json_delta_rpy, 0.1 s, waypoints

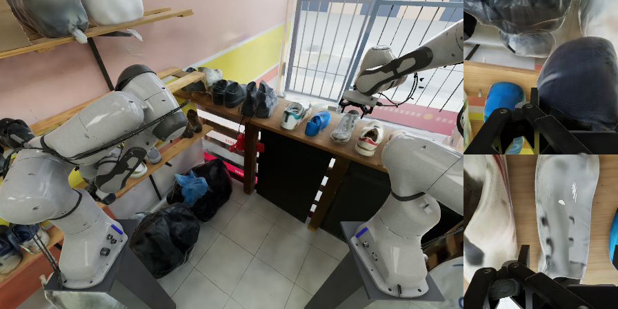R 620 -584 120, 16 -7 -99, 57 82 3, 89. L 266 637 -77, 16 26 -95, -89 45 -2, 68. Camera -331 -22 720, 74 5 -67, 3 -100 -4

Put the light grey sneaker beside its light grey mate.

{"right": {"position": {"x": -0.9, "y": 0.1, "z": -0.3}, "rotation": {"roll": 0.4, "pitch": -0.2, "yaw": -0.2}}, "left": {"position": {"x": -10.3, "y": 58.8, "z": 15.9}, "rotation": {"roll": 4.9, "pitch": -3.1, "yaw": -3.5}, "grip": 0.48}}
